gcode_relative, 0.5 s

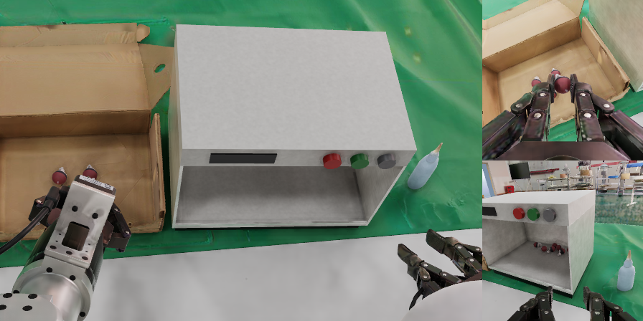R 351 -187 116, 80 42 -43, 43 -90 -8, 45. L 438 234 114, 80 -11 -59, -28 -94 -21, 18. Camera -3 193 886, 53 -17 -83, -8 -99 14

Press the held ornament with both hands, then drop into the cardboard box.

T1 G91 G1 X-3.0 Y-18.0 Z0.3 A-2.1 B-1.0 C-3.3 S54.8
T2 G91 G1 X23.2 Y5.0 Z-26.6 A-1.5 B0.6 C3.6 S5.0
